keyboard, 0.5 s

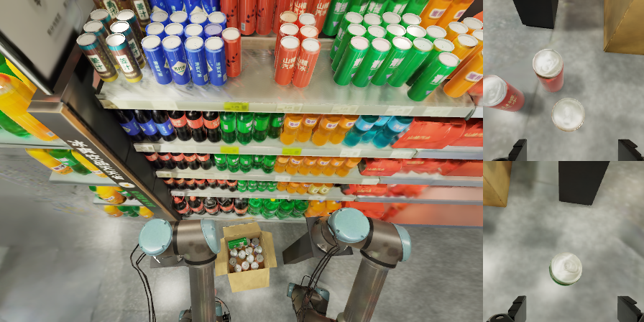R 384 1761 -101, -5 96 27, 98 -1 20, 88. L -149 1759 -177, -6 96 27, 98 1 20, 87. Camera 2001, 0 89 45, 100 0 0

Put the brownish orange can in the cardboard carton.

R> a1 f13 w3 e1 L> a1 f13 w2
